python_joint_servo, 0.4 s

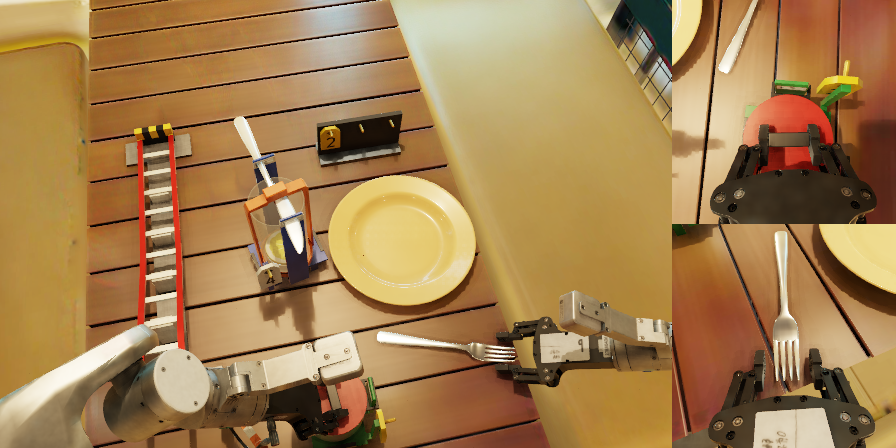R joints 31 80 -77 -101 45 -15 32, 311 -204 16, 28 79 -54, 94 -33 0, 39. L joints -63 66 89 -127 -46 34 -27, 278 54 88, 7 -64 -77, -100 -10 -1, 34. Camera 113 78 809, 49 -9 -87, -18 -98 0
right.servo_j([0.542, 1.398, -1.339, -1.761, 0.791, -0.270, 0.565])
right.gripper.move(0.039)
left.servo_j([-1.095, 1.156, 1.549, -2.215, -0.800, 0.598, -0.474])
left.gripper.move(0.034)

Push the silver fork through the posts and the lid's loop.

right.gripper.move(0.000)
left.gripper.move(0.000)
